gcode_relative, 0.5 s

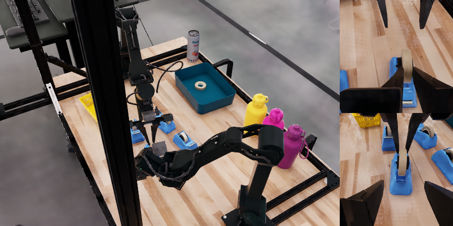R -155 -145 98, 19 79 -58, 97 -23 0, 51. L -136 -62 90, -19 -69 -70, -97 25 2, 12. Camera -449 -754 981, 35 62 -70, 87 -49 0

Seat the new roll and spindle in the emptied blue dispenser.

T1 G91 G1 X0.3 Y-0.8 Z0.1 A0.3 B0.4 C-0.3 S52.4
T2 G91 G1 X-1.2 Y0.4 Z-2.5 A0.2 B-0.9 C-0.2 S0.0
